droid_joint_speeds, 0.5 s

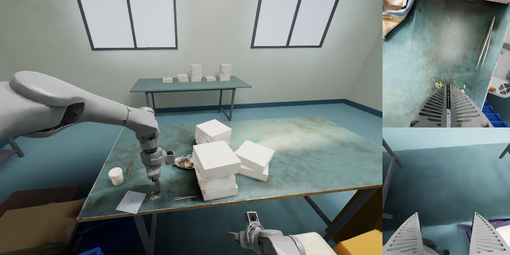R joints -67 0 0 -102 -1 -55 1, 438 -224 -193, 50 1 -87, 1 -100 0, 119. L joints -48 26 130 -77 -65 48 -34, 545 191 19, 0 0 -100, -94 -35 0, 4. Base. Camera 44 27 655, 86 0 -50, -1 -100 0

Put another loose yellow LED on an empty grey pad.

[0.00, 0.00, 0.00, 0.00, 0.00, 0.00, 0.00, 0.01, 0.01, 0.00, -0.01, -0.01, -0.02, 0.02, 0.03, 0.97, 0.000, 0.000, 0.000]
